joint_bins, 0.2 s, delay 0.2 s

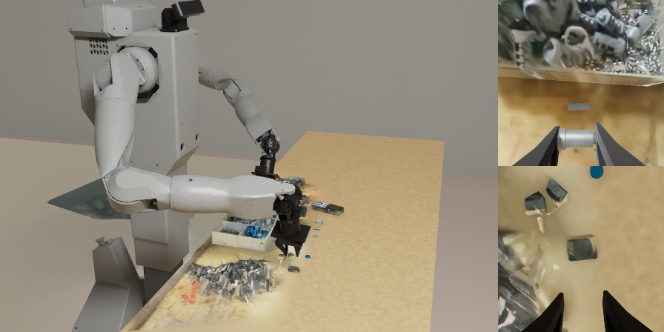R joints -33 -46 41 83 15 -20 80, 601 -275 83, -1 32 -95, 100 -2 -1, 32. L joints 18 63 -56 -117 15 31 40, 365 146 54, 4 -53 -85, -100 -8 0, 29. Camera 973 -1651 874, -33 88 -34, 94 35 0

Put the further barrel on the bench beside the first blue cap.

128 128 128 128 128 128 128 93 138 119 128 140 125 128 138 58
